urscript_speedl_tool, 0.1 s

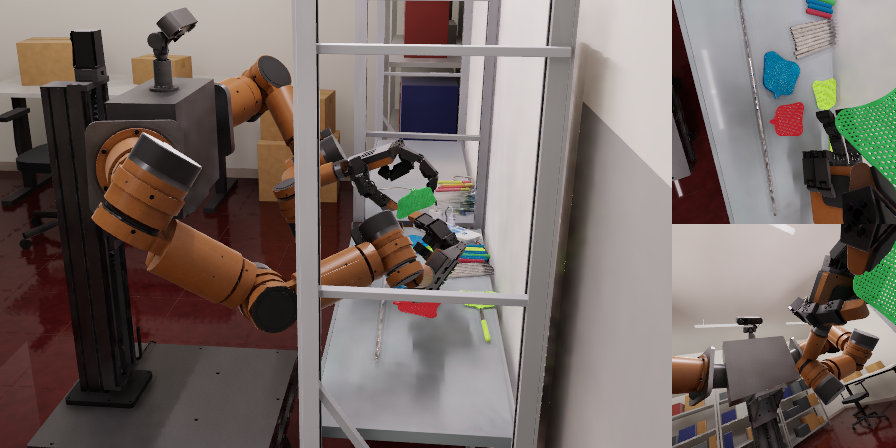R 182 634 1692, -52 -57 63, 8 -77 -63, 112, tips -95 -58 161, -150 -177 145, -125 -198 142, -37 -90 44, -19 -109 35. L 170 579 1762, 41 82 -39, 86 -20 47, 79, tips -91 65 156, -132 158 146, -96 166 152, -37 90 42, -19 109 34. Camera 851, 0 34 94, 100 0 0

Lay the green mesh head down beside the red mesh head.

speedl(in_tool([0.000, 0.000, 0.000, 0.00, 0.00, 0.00]), a=5) # right
rq_move(66) # right
set_thumb([0.000, 0.000, 0.000]) # right
set_index([0.000, 0.000, 0.000]) # right
set_middle([0.000, 0.000, 0.000]) # right
set_ring([0.000, 0.000, 0.000]) # right
set_little([0.000, 0.000, 0.000]) # right
speedl(in_tool([0.000, 0.000, 0.000, 0.00, 0.00, 0.00]), a=5) # left
rq_move(125) # left
set_thumb([0.000, 0.000, 0.000]) # left
set_index([0.000, 0.000, 0.000]) # left
set_middle([0.000, 0.000, 0.000]) # left
set_ring([0.000, 0.000, 0.000]) # left
set_little([0.000, 0.000, 0.000]) # left
